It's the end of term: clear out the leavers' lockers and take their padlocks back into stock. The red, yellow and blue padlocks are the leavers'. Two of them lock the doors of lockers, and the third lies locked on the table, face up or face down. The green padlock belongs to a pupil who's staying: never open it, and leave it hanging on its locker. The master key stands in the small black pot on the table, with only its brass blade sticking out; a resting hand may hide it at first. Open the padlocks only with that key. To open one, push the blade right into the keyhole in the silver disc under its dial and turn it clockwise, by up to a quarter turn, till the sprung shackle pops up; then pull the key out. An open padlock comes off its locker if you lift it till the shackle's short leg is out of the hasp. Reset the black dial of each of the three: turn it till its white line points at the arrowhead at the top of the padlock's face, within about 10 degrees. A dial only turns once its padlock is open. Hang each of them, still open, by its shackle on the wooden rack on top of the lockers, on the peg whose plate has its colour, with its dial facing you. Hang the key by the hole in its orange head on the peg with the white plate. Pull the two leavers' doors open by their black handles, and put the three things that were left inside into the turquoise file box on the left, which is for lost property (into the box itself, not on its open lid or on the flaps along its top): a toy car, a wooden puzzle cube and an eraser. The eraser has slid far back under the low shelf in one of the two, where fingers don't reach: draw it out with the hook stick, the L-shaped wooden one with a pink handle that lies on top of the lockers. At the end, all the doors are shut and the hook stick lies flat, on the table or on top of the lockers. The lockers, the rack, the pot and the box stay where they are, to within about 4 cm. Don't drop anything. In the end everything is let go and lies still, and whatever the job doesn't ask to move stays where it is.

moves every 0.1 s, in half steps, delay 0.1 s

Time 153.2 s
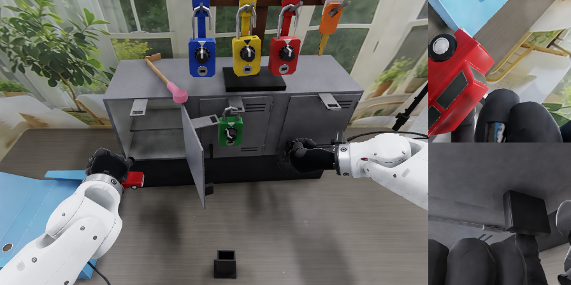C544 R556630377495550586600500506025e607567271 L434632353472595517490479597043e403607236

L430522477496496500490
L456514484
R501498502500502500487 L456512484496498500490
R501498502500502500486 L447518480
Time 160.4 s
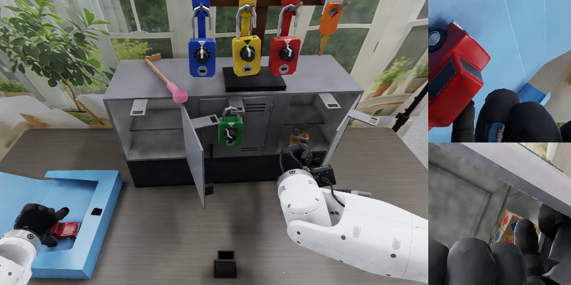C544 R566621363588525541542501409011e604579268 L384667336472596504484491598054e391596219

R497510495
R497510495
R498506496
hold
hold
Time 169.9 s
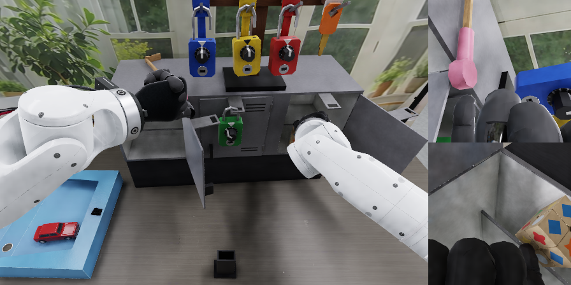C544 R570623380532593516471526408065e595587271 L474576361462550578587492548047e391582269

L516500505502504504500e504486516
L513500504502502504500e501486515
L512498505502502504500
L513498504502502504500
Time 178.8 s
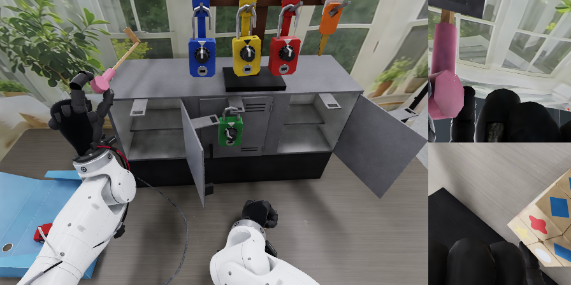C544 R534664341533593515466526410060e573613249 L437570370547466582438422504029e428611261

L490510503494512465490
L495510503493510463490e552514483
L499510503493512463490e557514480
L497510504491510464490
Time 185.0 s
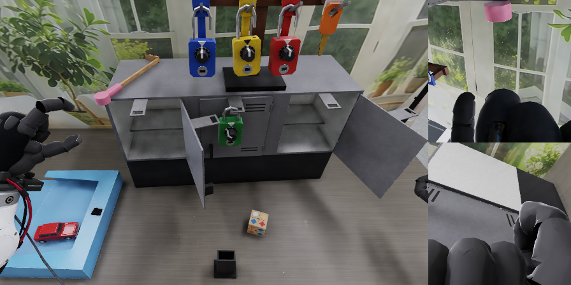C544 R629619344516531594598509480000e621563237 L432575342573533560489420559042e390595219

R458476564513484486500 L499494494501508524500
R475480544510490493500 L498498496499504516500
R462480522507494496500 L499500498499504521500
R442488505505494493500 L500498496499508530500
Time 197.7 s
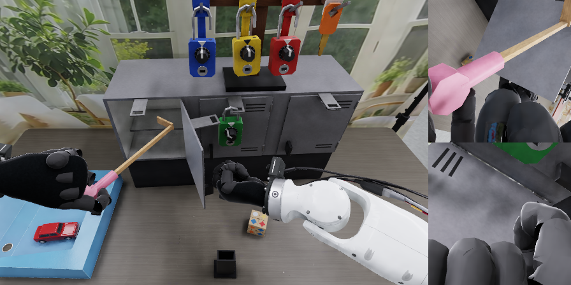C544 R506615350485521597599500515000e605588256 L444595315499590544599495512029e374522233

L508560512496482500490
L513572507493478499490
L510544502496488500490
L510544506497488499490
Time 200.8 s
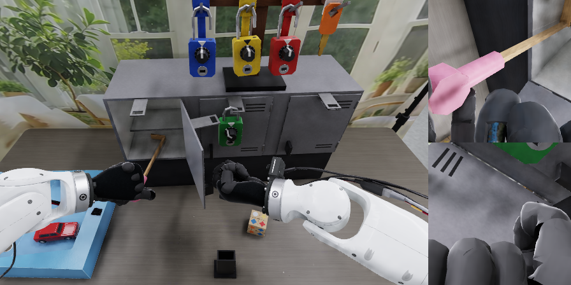C544 R506615350485521597599500515000e605588256 L450633344481592536586498550029e380582245

L508496552
L507496553
L510498564
L508496552
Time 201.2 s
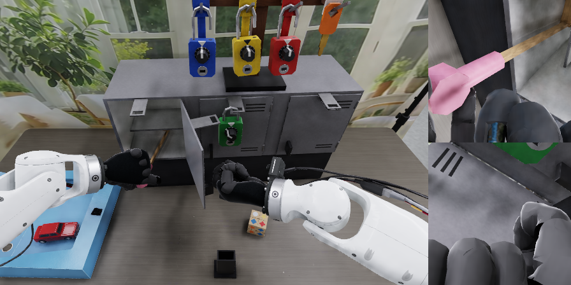C544 R506615350485521597599500515000e605588256 L452633355481592536586498550029e386587253

L508496552
L510498564
L510496551
L504496529502490499490
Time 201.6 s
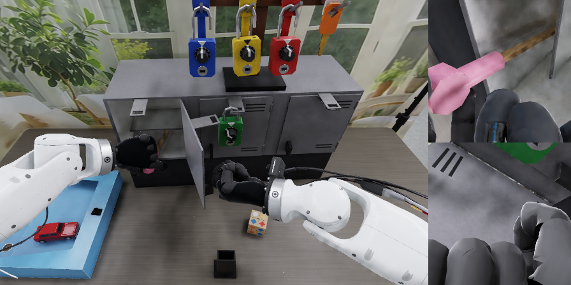C544 R506615350485521597599500515000e605588256 L454632367482592536586498550029e392589262

L502500517502484499490
L506498508502480499490
L505498502501478497490
L507498496501480497490
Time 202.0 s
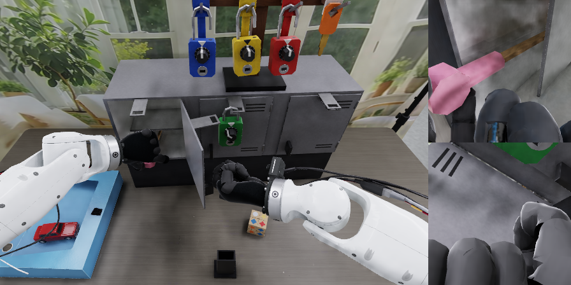C544 R506615350485521597599500515000e605588256 L454633370477591534579498561029e395592263

L504498498499480498490
L508498467499488498490
L509498437
L505502453
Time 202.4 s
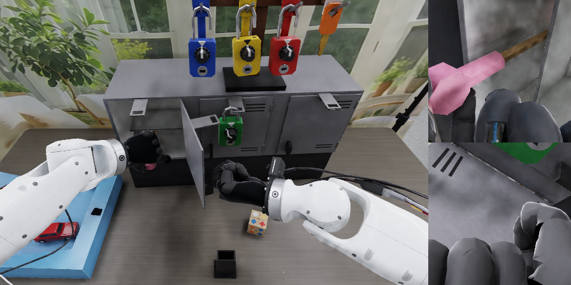C544 R506615350485521597599500515000e605588256 L454632366473591531572497570029e396595259

L503500453
L502498438
L505502453
L507502452
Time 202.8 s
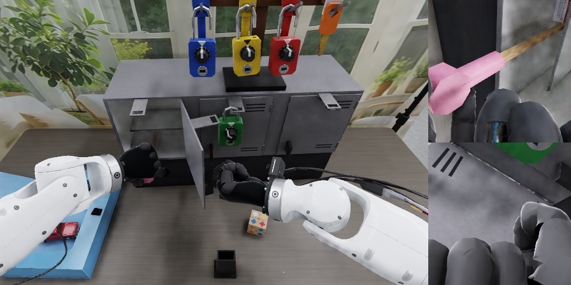C544 R506615350485521597599500515000e605588256 L455633356473591531572497570029e391594250

L502498438
L504500451
L505500457
L502498456
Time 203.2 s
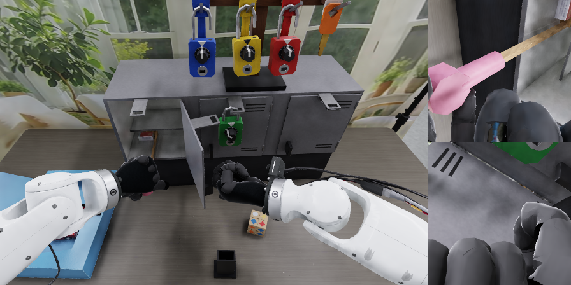C544 R506615350485521597599500515000e605588256 L456633346473591531572497569029e387592244

L503502453
L502502470
L503500476
L502498477
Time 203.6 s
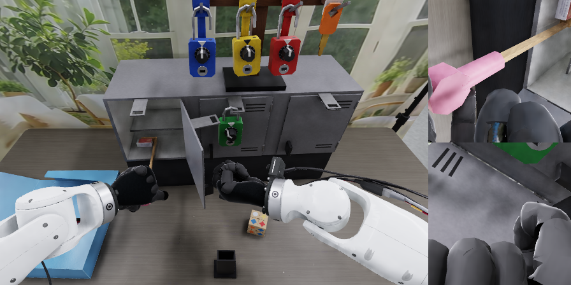C544 R506615350485521597599500515000e605588256 L456633339473591531572497569029e385590239

L502498477
L500500487
L501500488
L502498486
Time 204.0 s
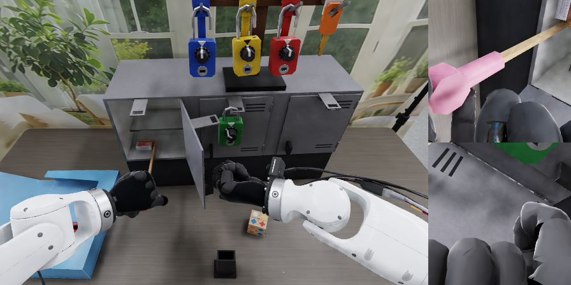C544 R506615350485521597599500515000e605588256 L456633336474591531572497569029e383589237

L501498484
L501500484
L501500488
L501498493
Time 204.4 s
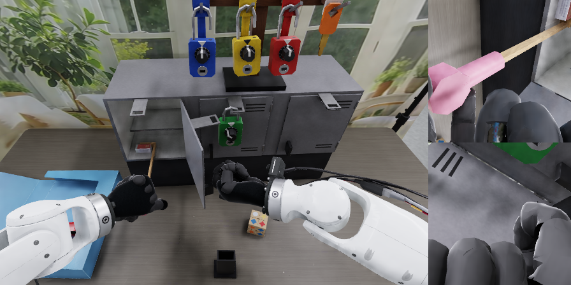C544 R506615350485521597599500515000e605588256 L457633333474591531572497569029e382587235

Le494490501
hold
hold
hold
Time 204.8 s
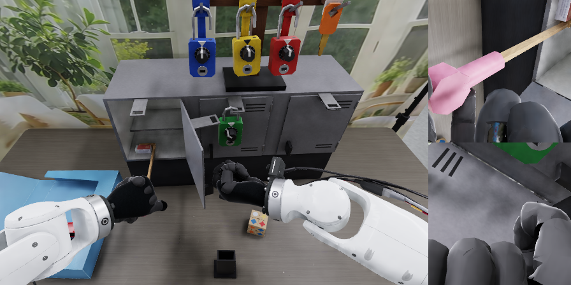C544 R506615350485521597599500515000e605588256 L457633332473591531572497570028e382586235

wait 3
L499482503
L500464504
L500452509
L498452510
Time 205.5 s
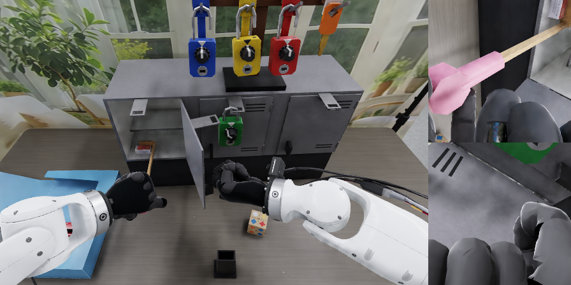C544 R506615350485521597599500515000e605588256 L457629333474592530572498570028e381585236

L510484484510504502490
L523516457517506503490
L530540435511508504490
L524550436506506504490
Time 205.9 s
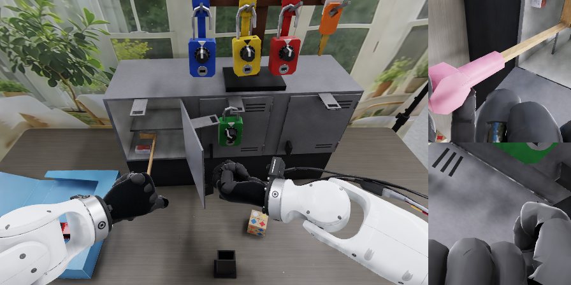C544 R506615350485521597599500515000e605588256 L459626329473588539573492568028e379583233

L516556443505506502490
L512558444504504500490
L501564454498502501490
L495572460
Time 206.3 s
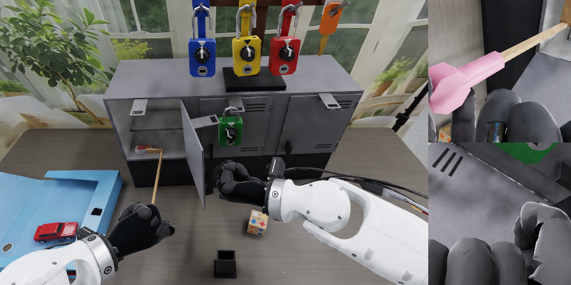C544 R506615350485521597599500515000e605588256 L462636319474586545575489565028e379582228

L493570468496498500490
L494574474491496500490
L494576483487494497490
L495572489487494497490
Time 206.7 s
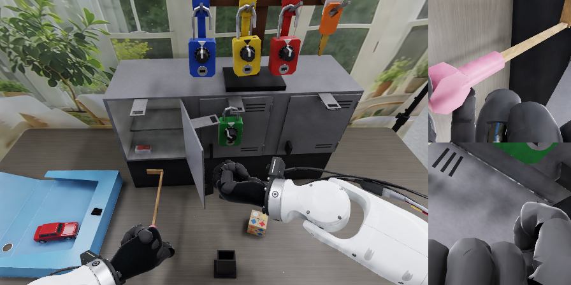C544 R506615350485521597599500515000e605588256 L461650313474588540574492566028e381585225

L495564496488496499490
L498554501490496498490
L499544503492496497490
L498536501493498499490
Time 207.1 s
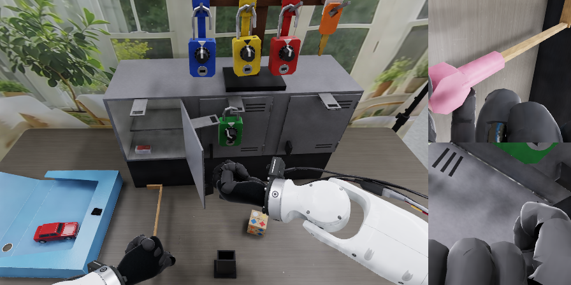C544 R506615350485521597599500515000e605588256 L461662312474591533572496569028e385590224

L498524501
L500518500
L502518499
L500518500
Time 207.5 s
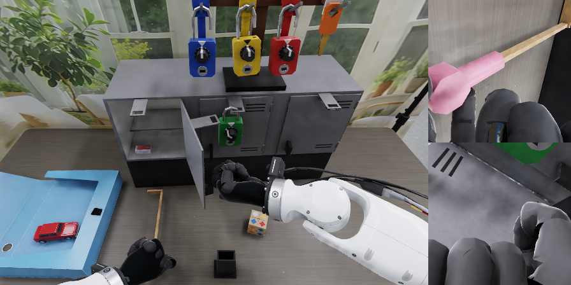C544 R506615350485521597599500515000e605588256 L461666313474592530571497570028e387593224

L500518500
L500518500
L500516500
L500514500
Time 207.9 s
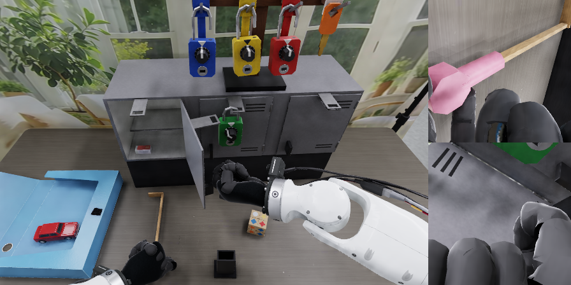C544 R506615350485521597599500515000e605588256 L460669313474592530571497570028e388594224

L500508500500500500517
L500504500500500500517
L500502500500500500514
hold
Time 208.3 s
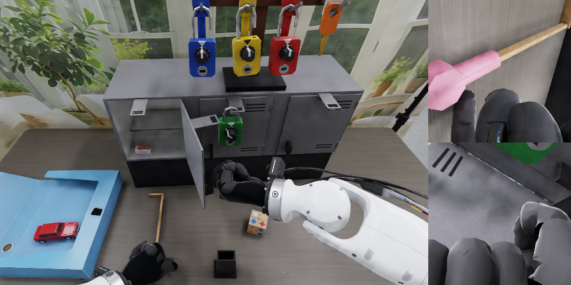C544 R506615350485521597599500515000e605588256 L460671313474592530571497570039e388594224

hold
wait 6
L497456513500494500500
L494412523499488503500
L490400552503478505500
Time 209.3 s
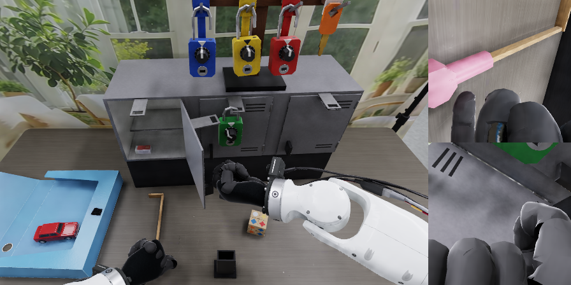C544 R506615350485521597599500515000e605588256 L460666314472592528569499572040e388594225

L487412572505468506500
L487416585505464506500
L488418587505464506500
L490424595509464504500
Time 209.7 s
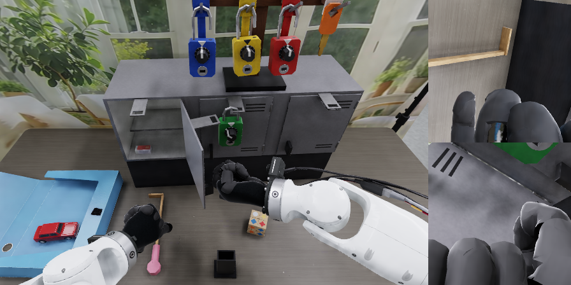C544 R506615350485521597599500515000e605588256 L456649328460589522550501587040e392599229

L490430599509464504500
L489448589507470505500
L492462576508476503500
L491472567505478502500
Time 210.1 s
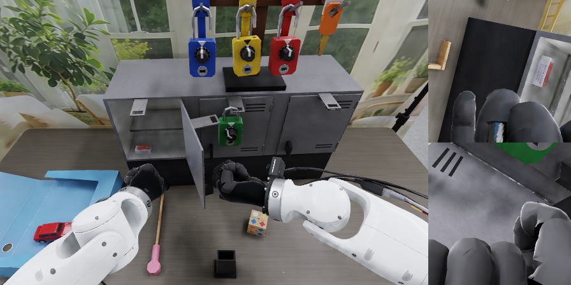C544 R506615350485521597599500515000e605588256 L454637346453587516528497596040e404607241

L495482543503486501500
L491484545504486500500
L487484558505480502500
L486480565507478501500
